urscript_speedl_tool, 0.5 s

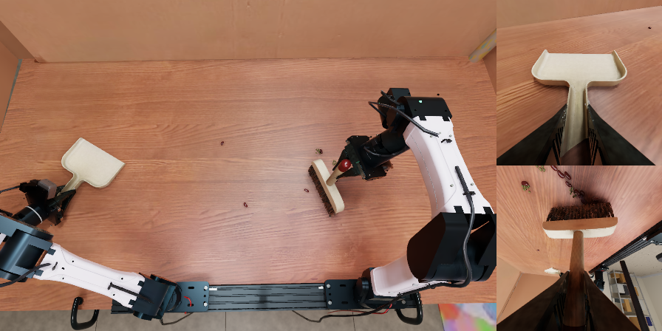R 222 706 257, -52 85 -13, 29 3 -96, 20. L -520 883 263, 44 48 76, 87 0 -50, 26. Camera 897, 0 93 36, 100 0 0

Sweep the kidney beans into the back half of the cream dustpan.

speedl(in_tool([-0.020, -0.007, -0.041, 0.01, -0.02, 0.17]), a=5) # right
rq_move(255) # right
speedl(in_tool([0.000, 0.000, 0.000, 0.00, 0.00, 0.00]), a=5) # left
rq_move(255) # left
